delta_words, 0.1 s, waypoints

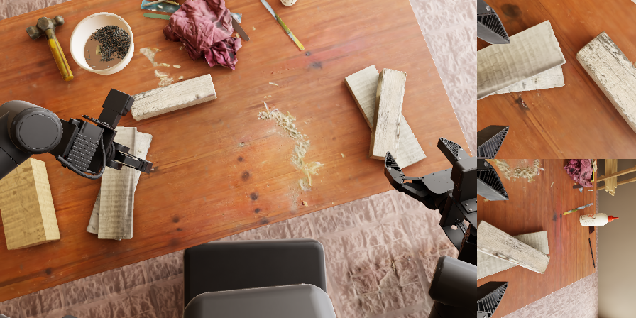R 341 778 169, -19 56 80, 97 -4 25, 108. L -310 871 155, 2 100 6, 92 0 -38, 108. Camera 945, -4 98 17, 100 4 0

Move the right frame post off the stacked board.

L left 25 near 45 tipnear 2 ccw 13
